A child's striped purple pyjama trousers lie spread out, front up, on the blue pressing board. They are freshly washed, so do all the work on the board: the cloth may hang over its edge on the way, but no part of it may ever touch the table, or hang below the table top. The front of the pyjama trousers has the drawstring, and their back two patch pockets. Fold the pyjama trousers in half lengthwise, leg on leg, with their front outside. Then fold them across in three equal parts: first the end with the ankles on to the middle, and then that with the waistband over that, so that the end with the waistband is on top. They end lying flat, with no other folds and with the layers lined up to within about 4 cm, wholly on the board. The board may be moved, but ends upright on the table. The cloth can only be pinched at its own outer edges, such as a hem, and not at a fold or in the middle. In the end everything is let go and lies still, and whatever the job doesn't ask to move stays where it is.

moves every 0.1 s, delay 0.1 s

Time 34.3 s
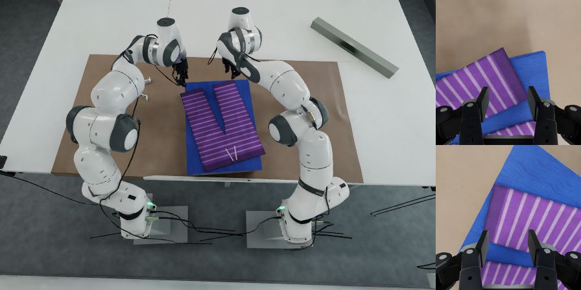C566 R517750456494600494555498417050e574690354 L460750445510599499511500599050e410668334

R476516511501518502500 L515517502500472500500
R480516509501518502500 L512517501500472500500
R483515508501517503500 L509517502500472500500
R486518505501513502500 L507520502501480501500
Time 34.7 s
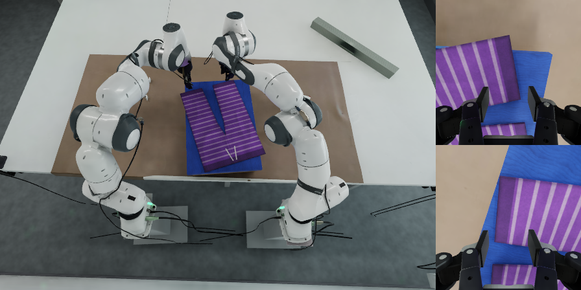C566 R511756458492600495540499409050e571695356 L465755445511599500483501599050e412669336

R489519503500508502500 L505522502501487501500
R491520500500505501500 L503522502501493501500
R492518500500503501500 L502519502501496501500
R493515499500503501500 L501516502502497501500
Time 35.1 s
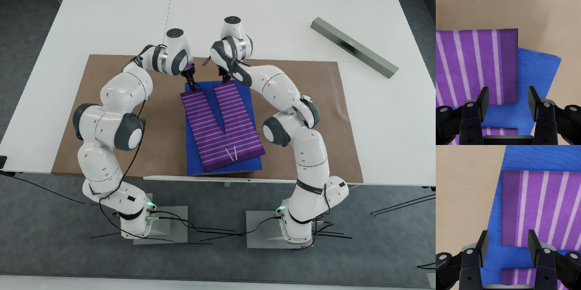C566 R508762459491600496534499406050e570696356 L467761446511599501471502596050e413670337

R494512499 L501513501502497501500
R495510499 L501511501502498501500
R495510500 L501510500
R495510500 L501509500
